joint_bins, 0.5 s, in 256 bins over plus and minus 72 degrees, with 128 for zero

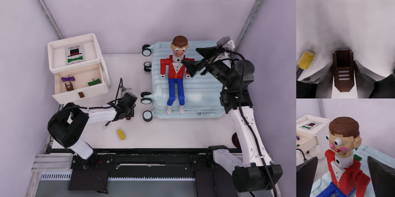R joints 4 58 62 10 -38 9, 314 -173 451, 71 68 20, 69 -72 0, 84. L joints -39 92 41 -7 -23 -32, 286 135 27, 63 -1 -78, -2 -100 0, 31. Camera -198 -24 971, 52 4 -85, 1 -100 -4

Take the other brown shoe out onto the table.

128 128 128 128 128 128 255 128 128 128 128 128 128 133
